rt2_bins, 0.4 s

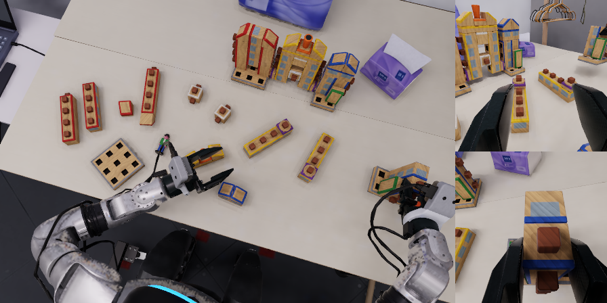R 428 -310 145, 84 13 -53, 7 -99 -13, 31. L 309 70 141, 77 -63 4, -63 -77 4, 49. Camera 137 -22 857, 26 12 -96, 43 -90 0

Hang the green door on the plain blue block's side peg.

0 130 113 106 118 124 113 255 128 128 128 128 128 128 102
